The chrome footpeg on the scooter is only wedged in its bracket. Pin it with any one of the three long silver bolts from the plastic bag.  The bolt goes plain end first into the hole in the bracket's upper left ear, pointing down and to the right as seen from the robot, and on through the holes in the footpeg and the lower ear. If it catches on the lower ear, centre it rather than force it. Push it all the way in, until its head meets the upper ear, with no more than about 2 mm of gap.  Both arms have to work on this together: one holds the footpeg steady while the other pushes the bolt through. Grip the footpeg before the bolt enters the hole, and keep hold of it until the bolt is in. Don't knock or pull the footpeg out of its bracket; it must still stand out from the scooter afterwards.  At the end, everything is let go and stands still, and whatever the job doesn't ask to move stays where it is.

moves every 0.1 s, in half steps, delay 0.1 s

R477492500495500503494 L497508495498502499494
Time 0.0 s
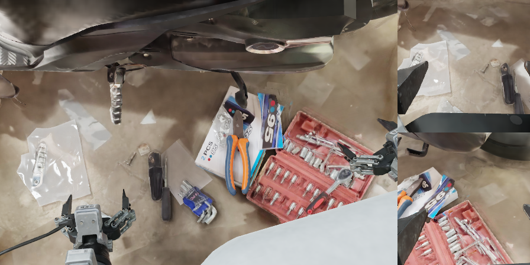C575 R581754326458560568586503550102e639661202 L450751294490557581599502511102e466677148

R456486503492502508494 L492514492496502499494
R417470507486502513488 L485528486492504500488
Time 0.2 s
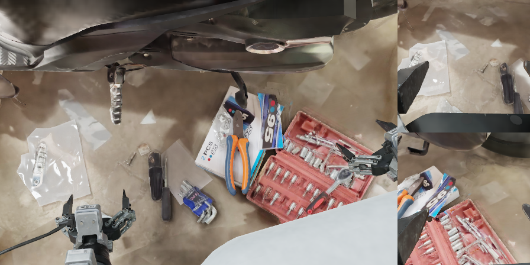C575 R579754326458561567587505550099e638662202 L450752294491558581599501510099e465677148

R397462508481504516488 L482536481489506501488e458496501
R381452510482504520488 L478538480489506501488e456494503
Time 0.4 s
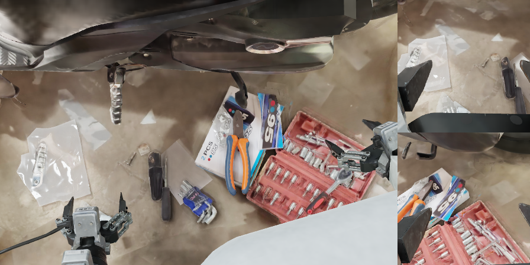C575 R574753326457563565587510548094e638663203 L449754293492560580600501509094e464677148

R381452510482504520488 L478538480490506499488
R381456510481504518488 L480538480490504499488
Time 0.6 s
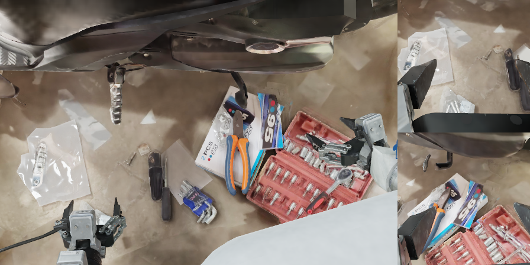C575 R560748327453565560587521545084e635670206 L447758290494563577600502506084e459676148

R381454510483502518488e480562551 L477538479489504501488
R381452510482502520488e478562560 L480538480490506499488
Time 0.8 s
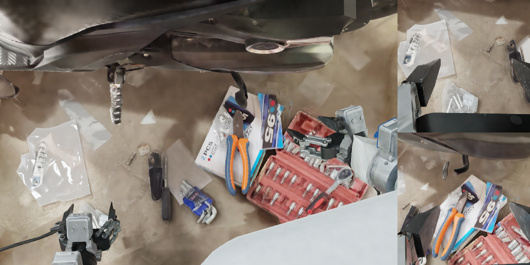C575 R549745327451567556586530541076e632676209 L445762288495566575600502505076e457676149

R386456507481502518488 L478538480490506499488
R384456508481504518488 L478540480489506501488
